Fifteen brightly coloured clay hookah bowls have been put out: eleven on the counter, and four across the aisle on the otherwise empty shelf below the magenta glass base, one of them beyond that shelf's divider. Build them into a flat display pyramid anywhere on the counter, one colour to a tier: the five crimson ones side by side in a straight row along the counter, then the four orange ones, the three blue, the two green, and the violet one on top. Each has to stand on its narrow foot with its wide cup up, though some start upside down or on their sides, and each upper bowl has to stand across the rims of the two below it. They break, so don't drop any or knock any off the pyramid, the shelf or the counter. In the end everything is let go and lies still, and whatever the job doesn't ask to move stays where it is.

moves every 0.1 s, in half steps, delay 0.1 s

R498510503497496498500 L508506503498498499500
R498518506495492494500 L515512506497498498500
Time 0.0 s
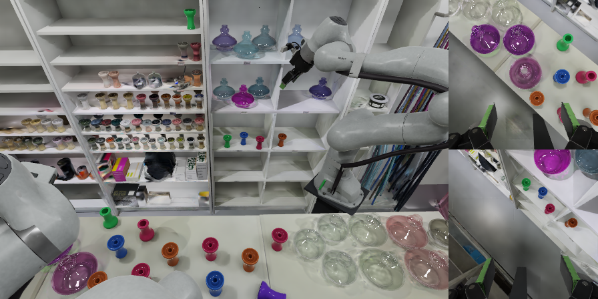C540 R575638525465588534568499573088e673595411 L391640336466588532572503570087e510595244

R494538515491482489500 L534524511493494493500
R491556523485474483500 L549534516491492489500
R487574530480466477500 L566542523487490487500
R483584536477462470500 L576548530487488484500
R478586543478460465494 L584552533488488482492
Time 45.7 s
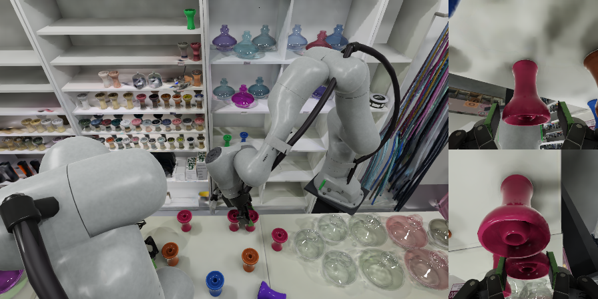C540 R530719395541591493519500598055e586582440 L435719341530585457583499556080e454571302

R501502506 L497496493
R502500504 L497496493
L499496494
L499496494
L499496494
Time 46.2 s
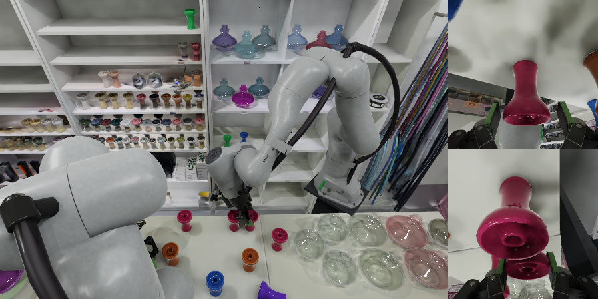C540 R530719396541591494518499598055e586582440 L435719341529585457583499556080e454571302

L499496494
L498496496
L498496496
L498496496
L498496496
L498496499
L499498497
hold
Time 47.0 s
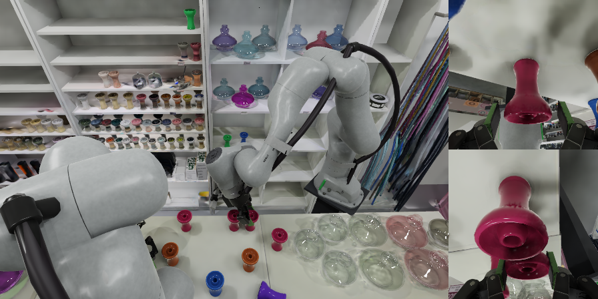C540 R530719396541591494518499598055e586582440 L435718340529585457583500556080e455571302

hold
L502502497
hold
hold
hold
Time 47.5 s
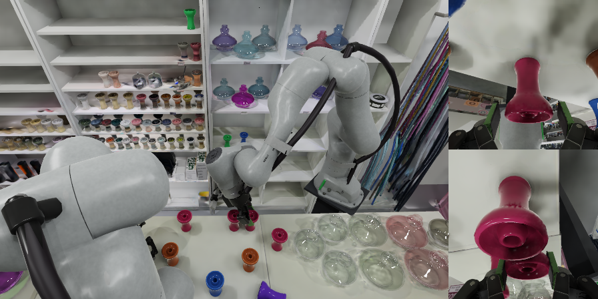C540 R530719396541591494518499598055e586582440 L435718340529585457583500556080e455570301

hold
hold
R500498500500500500525 L501500503500500500460
R500498500500500500525 L501500503500500500460
R500496500500500500525 L501500503500500500460
R500496500500500500519 L501500503500500500460
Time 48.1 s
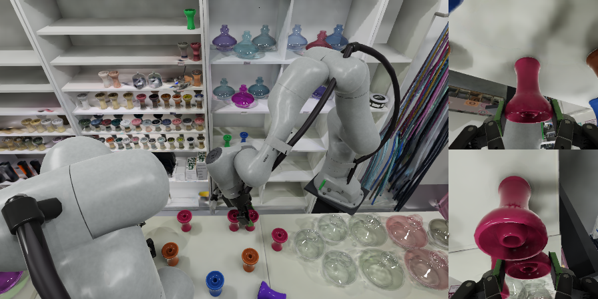C540 R530719396541591494518499598073e586582440 L435718340529585456583500556055e455570301

R497488501500500500507 L501500503500500500460
R494482501 L499500504500500500460
R491468503 L501486503500500500460
R489454502502496501500 L501472503
R504444493503488507500 L519464503498496499490
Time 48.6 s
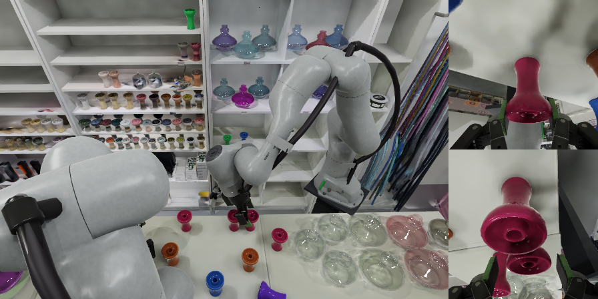C540 R529716396539592493518499598080e588581441 L435718340529585456583500556054e456570301

R520436482502482511500 L539458503496490495490
R543434469503476517500 L567458504493482493490
R564436463503472521500 L584464504491476492490
R572446462503470524500 L595470506490472490490
R573454460501470527500 L600474505487470491490
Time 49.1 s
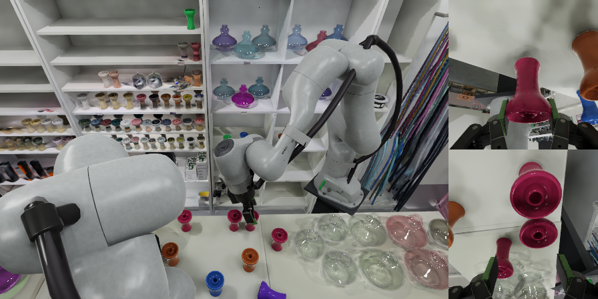C540 R532705390531595499506499600080e598576441 L443712340535583456579499561054e462570299

R568472464498472528500 L601476511487468491490
R564488466498474525500 L600476517488466489490
R555502472497476522500 L595474531488464489490
R547512474498476521500 L590472539488464489490
R538516475498478518500 L583472552490464490490
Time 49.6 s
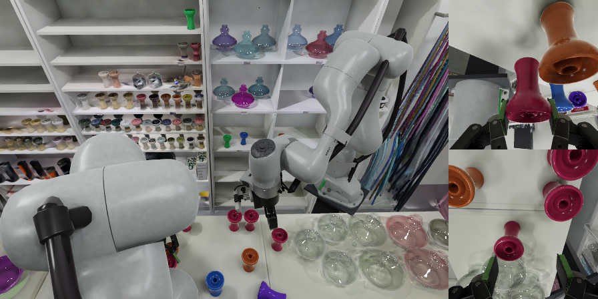C540 R545701381514599502488500599080e614571441 L462709343548577458566500575054e466569298

R534516475497480515500 L580468564491464489490
R527514477497482512500 L571468580492464490490
R523514480498484511500 L566468588492464490490
R520512482496486509500 L560474596496466492490
R517512485497488508500 L557480601496466492490
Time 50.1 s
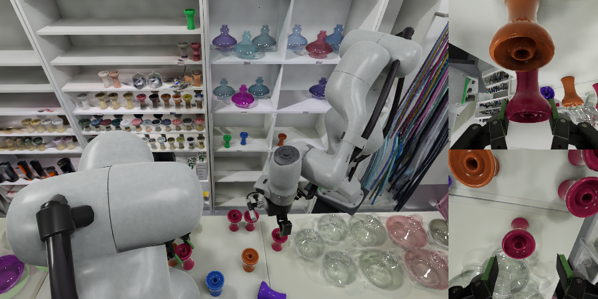C540 R551704377506600502479500598080e619570441 L472705353556575465552500585054e467569298

R513512487497488508500 L552490608499468494490
R512512489497488508500 L546498614499468497490
R508512491497490508500 L541506617501470498490
R507514493498490506500 L537510620502470501490
R504512498499492504500 L532514621502470504490
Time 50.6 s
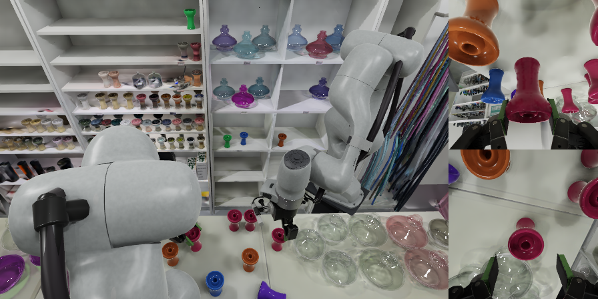C540 R553707374502600500473500596080e619570440 L478704368557578476538500592054e465570300

R501512498 L528516618502472504490
R499510497 L525512595500478500490
R498506496 L520514584500480500490
R499506494 L516516576499482502490
R499504494 L512518571499484502490
